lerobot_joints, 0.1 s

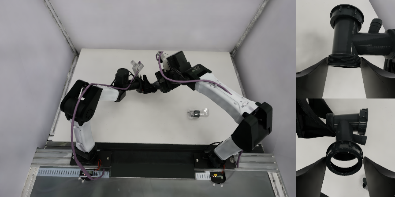R joints 35 93 83 -41 1 3, 332 -66 193, 52 35 -78, 55 -83 -1, 67. L joints -24 112 53 39 41 -30, 377 6 97, 39 -89 -25, -60 -45 67, 57. Camera -120 20 846, 49 1 -87, 2 -100 0
{"right_j1.pos": 35.5, "right_j2.pos": 92.7, "right_j3.pos": 82.9, "right_j4.pos": -41.1, "right_j5.pos": 1.0, "right_j6.pos": 2.6, "right_grip.pos": 75, "left_j1.pos": -23.6, "left_j2.pos": 111.7, "left_j3.pos": 53.3, "left_j4.pos": 38.9, "left_j5.pos": 41.2, "left_j6.pos": -30.4, "left_grip.pos": 65}

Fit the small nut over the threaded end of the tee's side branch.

{"right_j1.pos": 35.6, "right_j2.pos": 92.3, "right_j3.pos": 78.9, "right_j4.pos": -35.7, "right_j5.pos": 0.7, "right_j6.pos": 2.9, "right_grip.pos": 29, "left_j1.pos": -23.6, "left_j2.pos": 111.7, "left_j3.pos": 53.3, "left_j4.pos": 38.9, "left_j5.pos": 41.2, "left_j6.pos": -30.4, "left_grip.pos": 19}
